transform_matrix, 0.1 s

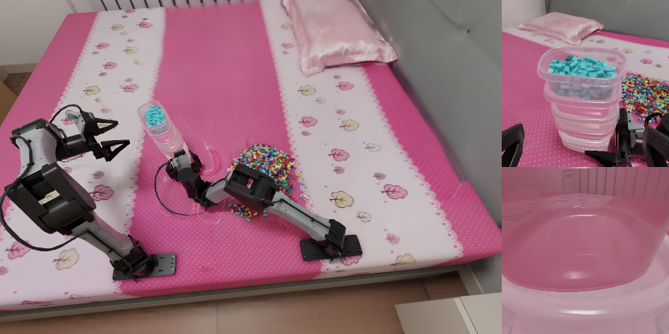R 404 211 109, 93 37 -5, 37 -93 6, 85. L 353 340 337, 52 -82 -24, -85 -53 0, 97. Camera -183 -38 919, 53 -3 -85, -9 -100 -2
right matrix: 0.028 0.370 0.929 0.404 0.076 -0.927 0.367 0.211 0.997 0.061 -0.054 0.109; gripper: 0.085
left matrix: 0.123 -0.847 0.517 0.353 -0.203 -0.531 -0.822 0.340 0.971 -0.004 -0.237 0.337; gripper: 0.097

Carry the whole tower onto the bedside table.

right matrix: -0.011 0.351 0.936 0.405 -0.002 -0.936 0.351 0.212 1.000 0.002 0.011 0.142; gripper: 0.080
left matrix: 0.121 -0.847 0.517 0.353 -0.203 -0.531 -0.823 0.340 0.972 -0.006 -0.236 0.337; gripper: 0.098
